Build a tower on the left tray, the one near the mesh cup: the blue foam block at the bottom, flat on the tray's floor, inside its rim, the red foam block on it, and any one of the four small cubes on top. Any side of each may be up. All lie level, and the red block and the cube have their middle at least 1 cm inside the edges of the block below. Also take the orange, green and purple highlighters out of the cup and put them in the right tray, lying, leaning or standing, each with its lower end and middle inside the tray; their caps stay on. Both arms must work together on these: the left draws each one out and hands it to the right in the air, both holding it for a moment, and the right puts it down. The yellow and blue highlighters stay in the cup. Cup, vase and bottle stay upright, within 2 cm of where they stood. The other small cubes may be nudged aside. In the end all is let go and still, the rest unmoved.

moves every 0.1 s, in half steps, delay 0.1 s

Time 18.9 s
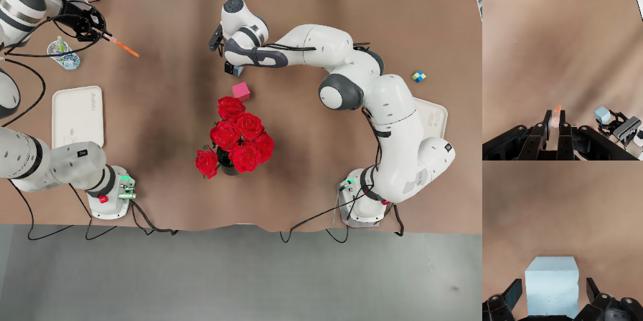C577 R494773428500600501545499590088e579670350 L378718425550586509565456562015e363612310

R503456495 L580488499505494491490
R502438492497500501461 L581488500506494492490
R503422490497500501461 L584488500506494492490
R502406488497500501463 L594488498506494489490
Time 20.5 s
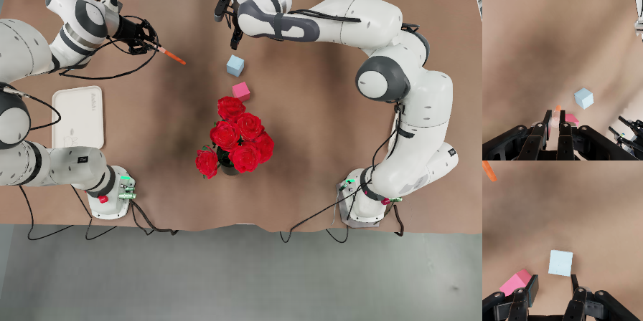C577 R496730427478598501530505595049e595642344 L424722416555582515559449563015e371612302

R541436445502488522500 L588486501503496490490
R547438441505488521500 L590488501503496490490
R549442438506488523500 L596488503502496488490
R550440432506486526500 L606492502502494488490
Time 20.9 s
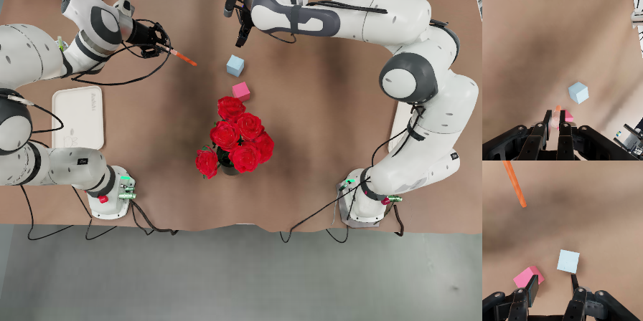C577 R499720421467594500522508597049e604632338 L435722413556581517558447562015e373612302

R549454442508490520500 L592492506501496489490
R549470447508492518500 L596494506501496489490
R544484451509490521500 L600492508502496488490
R541492449509490525500 L613490508500496487490
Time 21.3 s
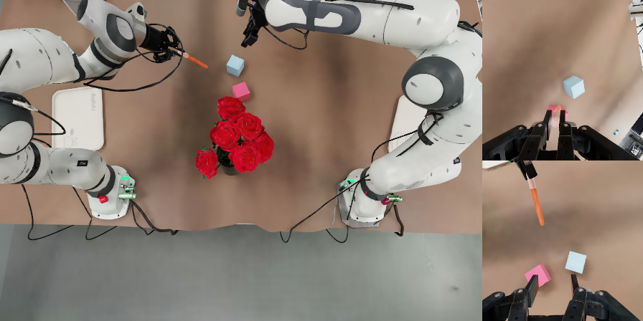C577 R504713415456590499514508599049e611625331 L446723410557580518556446562015e374612303

R537498461510492519500 L600488513500496487490
R538512468511494517500 L605488515500496487490
R531522471511494517500 L609490517500496487490
R526532473512494520500 L620490517500496487490
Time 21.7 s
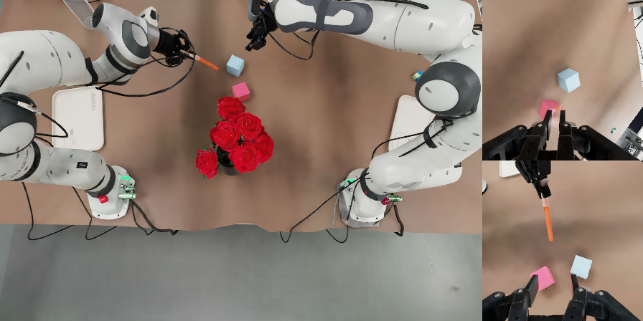C577 R507713411447585498507506600049e614621326 L457724408558579520555444562015e376613306

R525528479510496515500 L607490516498496487490
R524532485510498512500 L606492518498496487490
R520528488509500509500 L600492521498496487490
R517526489507500508500 L597492522497496489490
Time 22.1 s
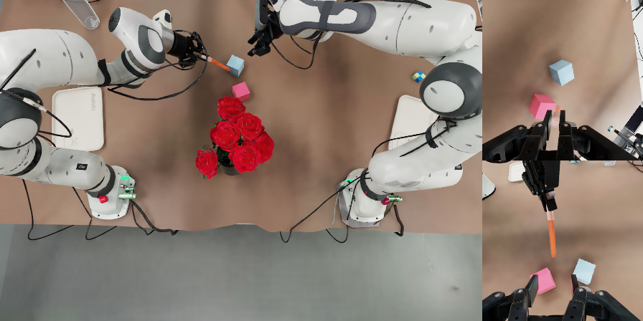C577 R508718410440580498502504600049e616621325 L469724407559578521554443562015e378614310

R514526491507500508500 L590492523497498489490
R513522493506502506500 L581492523498498492490
R509518496504504505500 L564492525498498492490
R508516498504504505500 L555492525499498493490
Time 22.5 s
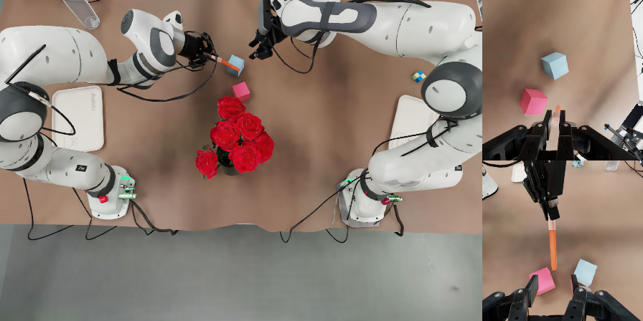C577 R509720409438579498500502600049e616620325 L477725407560577521552442563015e380615315

R505514498504504505500 L551492523499500493490
R505516498504504505500 L550492522498500495490
R505516498503504504500 L550492520497500494490
R505516498 L550492522497498494490
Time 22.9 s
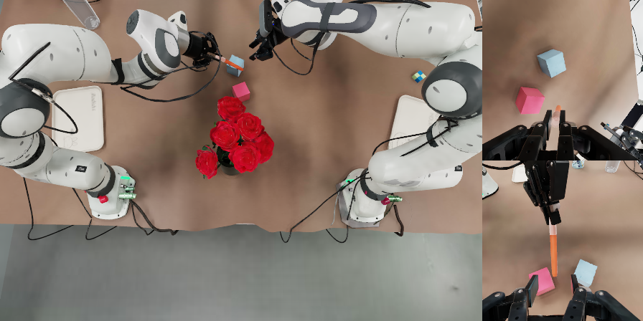C577 R509721408437578499499501600049e616621325 L480725407560577521552442562015e381616317

R506516501 L550492522499498493490
R506514501503504504500 L545492522499498493490
R504512500503504504500 L541492522498498495490
R504510500503504504500 L534492521497498494490
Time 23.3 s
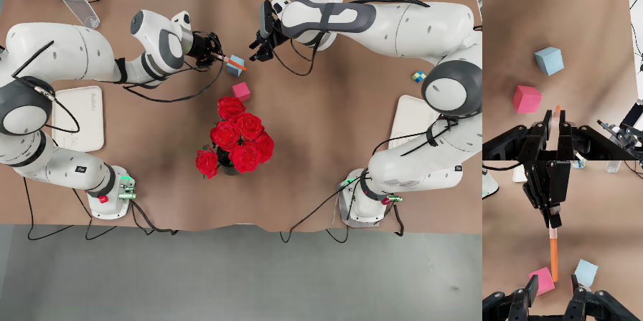C577 R509722408437577498499501600049e617621326 L483725407561577521552442562015e382617318

R504510500504504502500 L530492520497498494490
R504508500504506502500 L527492521498500495490
R505508498 L527492521498500495490
R505504498 L524492519
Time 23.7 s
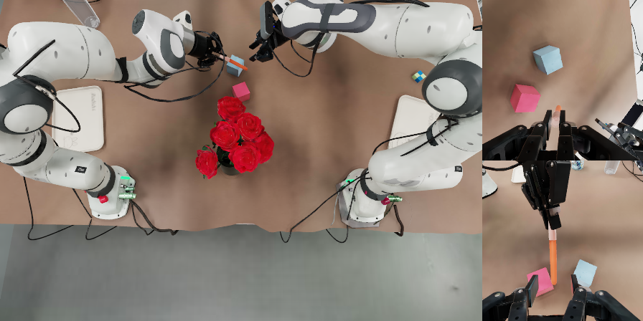C577 R509723409436577500500500600049e617621326 L484724408561576521551441563015e382617319

R505502498 L518496514
L509500509
hold
R501496498
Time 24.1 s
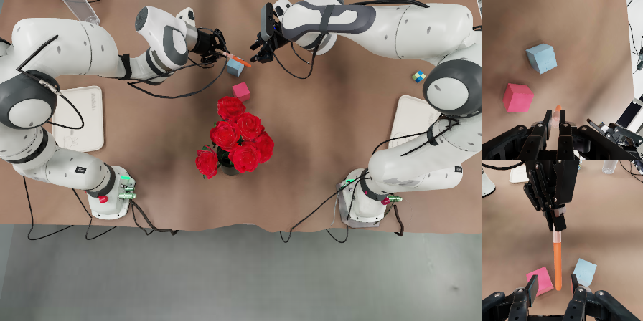C577 R510724409436576501501500600049e617621326 L487724410562575521550441563015e383618322

R501496498 L496498495
R501496498 L497498494
L497498494
L496498495
L496498495
L496498495
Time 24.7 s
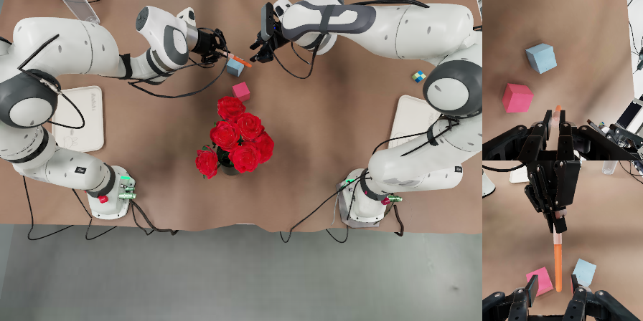C577 R510723409436576501501499600049e617621326 L487724410562575521550441563015e383618322

L496498495
L496498495
L496498495
L496498495
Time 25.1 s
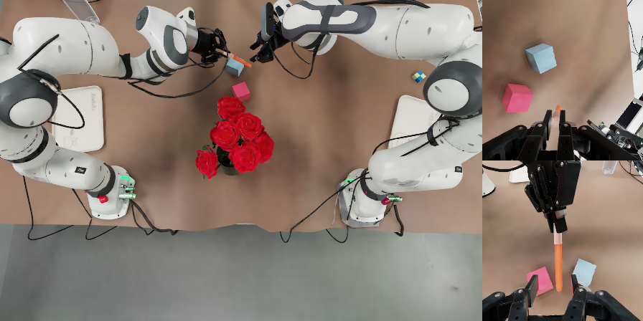C577 R510723408436577501501499600049e617620325 L487724410563575521550441563015e383618322

L496500495
L496500495
L497500496
hold
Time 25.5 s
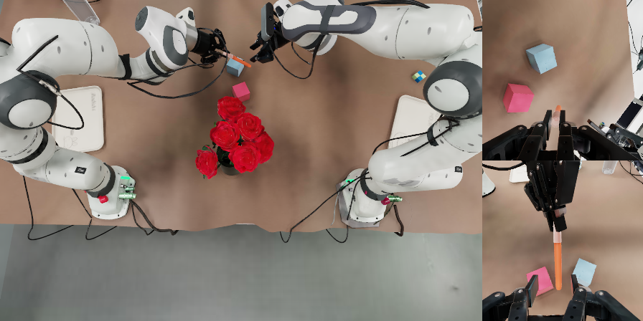C577 R510723408436577501501499600049e617621325 L487724410562575521551441563015e383618321

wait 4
R486516501
R470532502499498502500
R457546504499498502486
R451554508501498503486
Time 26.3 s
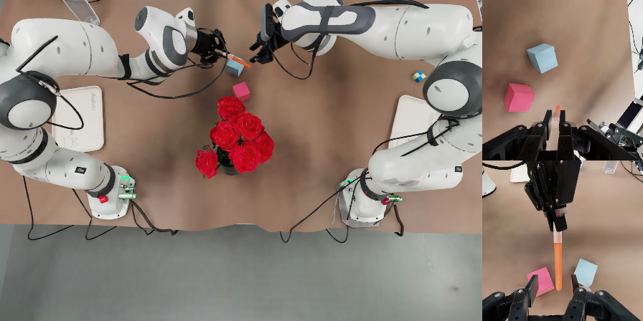C577 R509725407436577500501500600047e617621327 L486724409562576520551441563015e383618321

R450554514501500503488
R454548518
R461536522
R464530524
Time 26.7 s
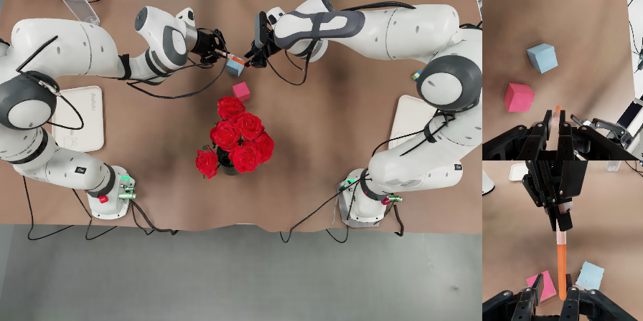C577 R504731406435576500501500600035e615624331 L486724409562576520551441563015e383618321

R467526523
R468524522
R469524520
R469526520
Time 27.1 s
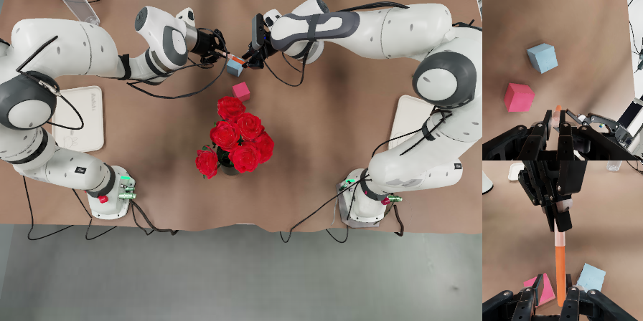C577 R502733406435576500500500600035e614626334 L486724409562576520551441563015e383618321

R472522519
R474518520
R478514520
R481512519
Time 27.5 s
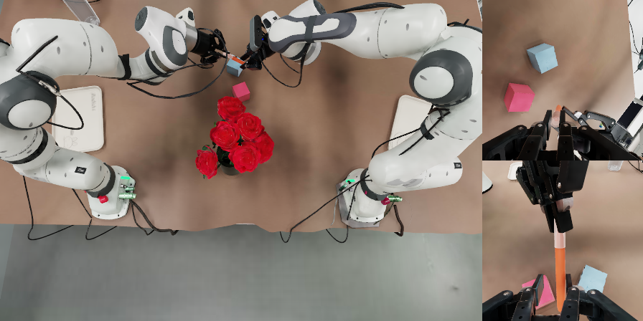C577 R501735407435576500500500600035e613627335 L486724409562576520551441563015e383618321

R483512518
R483512518502500501464
R485510515501500503464
R488508510499500502467
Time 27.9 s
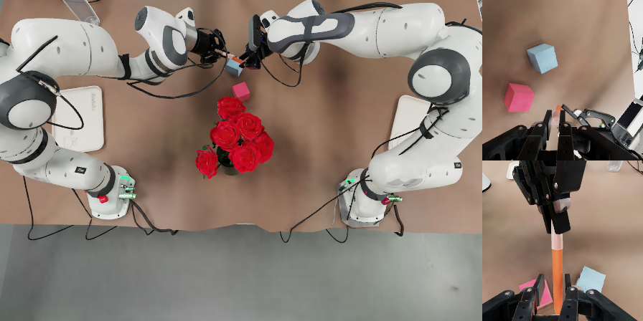C577 R499736408435576501500499600022e613628337 L486724409562576521551441563015e383618321

R494504506499500502477
R497500501500500500487
R501500498500500500487 L504500500
R502498496500500500487 L505500498
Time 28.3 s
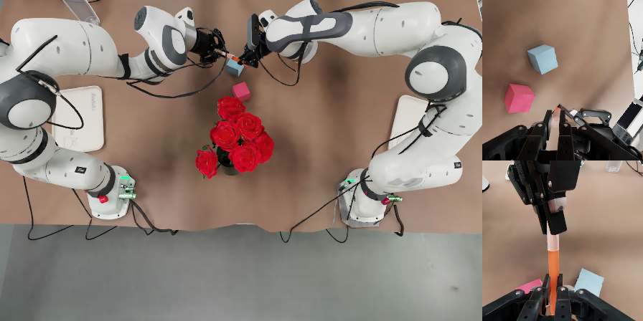C577 R498736409434575501500499600013e613630338 L486724410562576521550441563015e382618321

R502500496 L505500498
R502498496 L505500498
R502498496 L505500498
R502498496 L505500498
R502498496 L505500498
R502498496 L505500498
R502498496 L505500498
R502498496 L505500498
R502498496 L505500498
L505500498
L505500498500500500540
L504498497500500500540
L503500499500500500540
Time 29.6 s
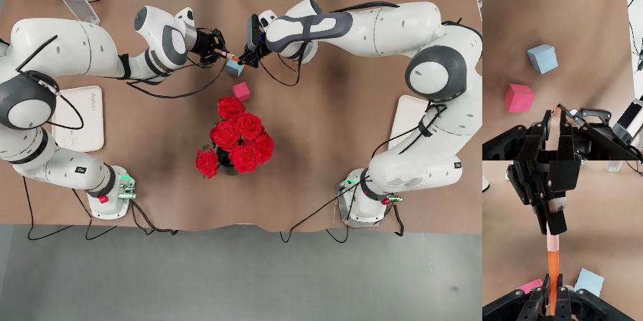C577 R498736409434575500500499600013e613630338 L487723409563575520551441563026e383618321

R504500500 L493504505500498500534
R529502502 L475500509499496502524
R551504502 L463492510499496502515
R579506501496506498490 L460486508499498502534
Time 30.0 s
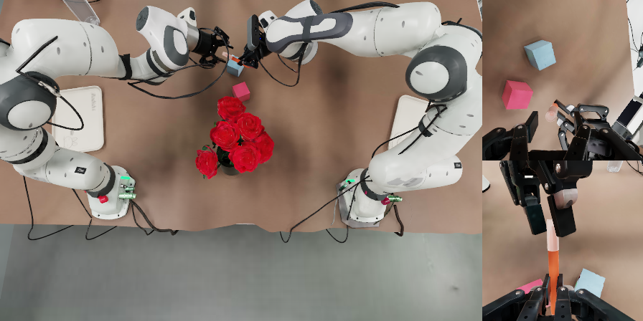C577 R500737409434575500501500600013e614629338 L488723409563575520551441563060e383618321

R597504502496508495490 L458482502499498502529
R606504498492510494490 L458478498499500502525
R580498491494506494490 L462484495501500503516
R577496482492508494490 L464492495502504505507
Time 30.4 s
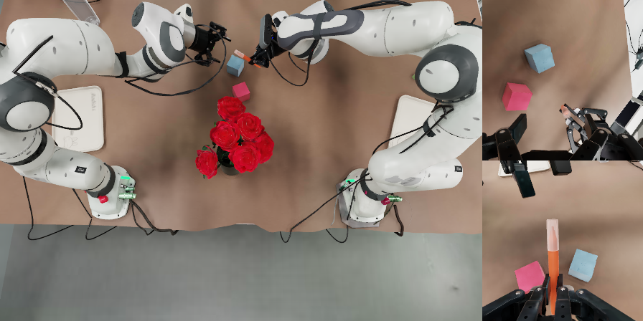C577 R513739411436577503508503600013e618626335 L485720411563575520550440563089e382617320

R580496477490510493490 L469500495502506508500
R592498477487516491490 L471506496503510511500
R579496479486514492490 L471508498503508511500
R585494477486516492490 L475512500504512514500
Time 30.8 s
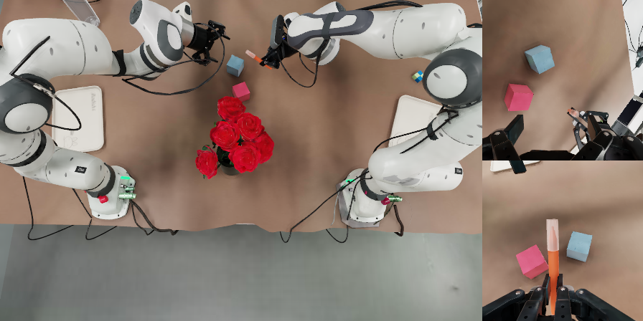C577 R525741410439579504516507598013e620623330 L484720411562576519554441560089e381617319

R588496475484520492490 L480518503505514516500
R596496472484522492490 L486522506504518518500
R580494473486518492490 L487522507503514515500
R581492471486520492490 L494524511503516515500
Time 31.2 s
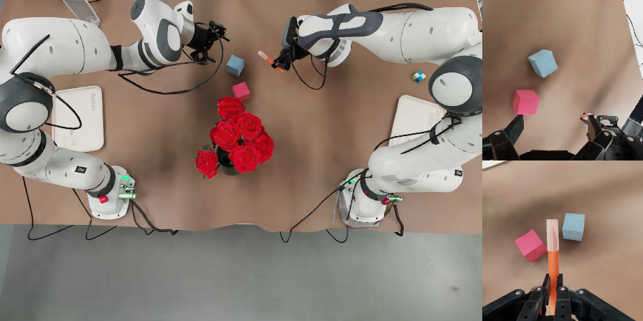C577 R537742408443582505527512596013e621620324 L483722411558580517563443553089e381617320

R584492470486522492490 L500526513505518516500
R592494468486524492490 L505530516504520518500
R577492471488520493490 L506526514503516515500
R579492467488520493490 L506526514503516515500
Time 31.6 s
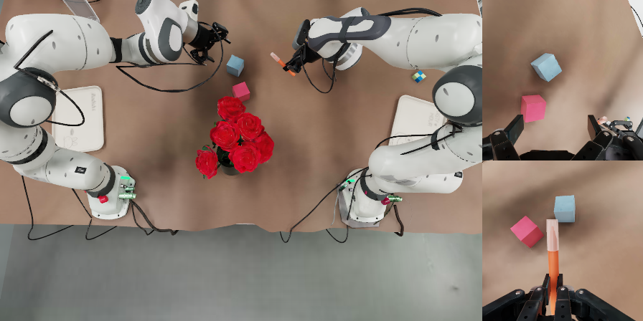C577 R549744406447584507538516591013e621617317 L483725412553583514572447545089e382618323

R580490465488522493490 L506526514503518515500
R588492463487524495490 L505526516505520516500
R572490468488520496490 L505522516502516513500
R572490466488522496490 L505524516502516513500
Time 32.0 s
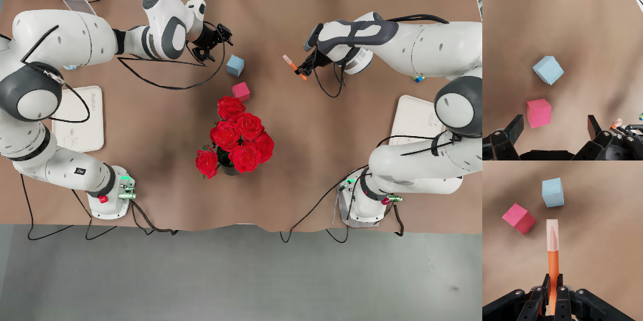C577 R562745402451587509549519585013e620614311 L485727413549586512579451536089e383620326

R573490464488522496490 L505526516503518515500
R582492462487526495490 L505528516504520518500
R567488468490520497490 L506522514501516514500
R568488466490522497490 L506522514501516514500
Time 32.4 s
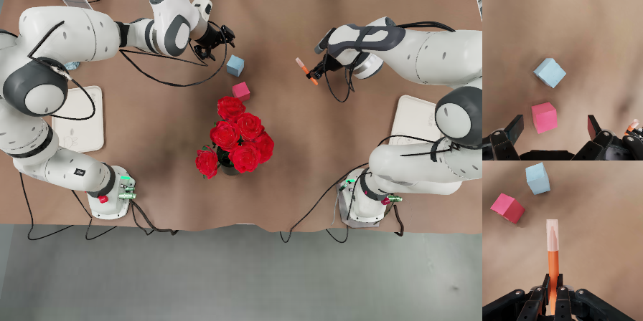C577 R574747398456589510560521577013e619613304 L486730414544589509585455527089e385622329

R571488465490522497490 L505524516501516514500
R578490460488526496490 L504526518503518515500
R564490466490520497490 L503522515502514513500
R566490465490520497490 L503524515502516513500
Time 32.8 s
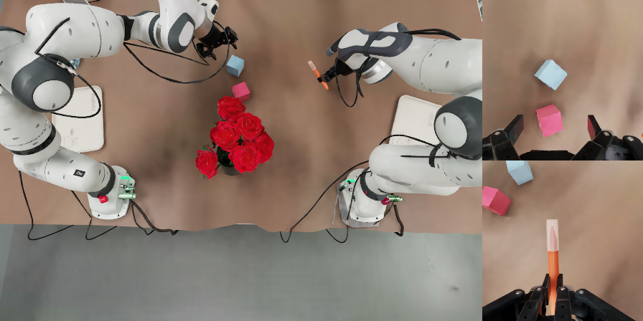C577 R585748394461591512570521568013e618612298 L487733416540592507589460520089e387624332

R569490464490522497490 L503524515503518515500
R578492460489524494490 L502524517503520515500
R565492464491520495490 L502520517504516514500
R567492463489520494490 L502522517502518513500
